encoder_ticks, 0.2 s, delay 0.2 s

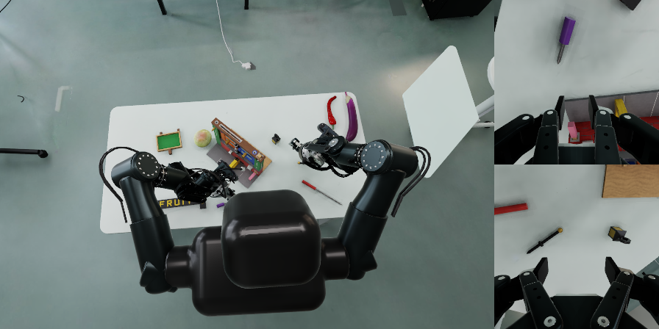R joints 119 -25 -58 100 31 -9 -20, 391 -219 154, 33 1 -94, 66 71 24, 75. L joints -98 16 41 -106 59 -10 18, 286 78 80, 16 -28 -95, 82 57 -3, 33. Camera 9 17 1214, 31 -1 -95, -7 -100 -1
3405,1761,1391,3190,2396,1945,1816,75,935,2230,2520,837,2720,1933,2253,33

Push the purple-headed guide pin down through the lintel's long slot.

3405,1761,1391,3190,2396,1945,1816,75,871,2172,2549,832,2757,1795,2195,34
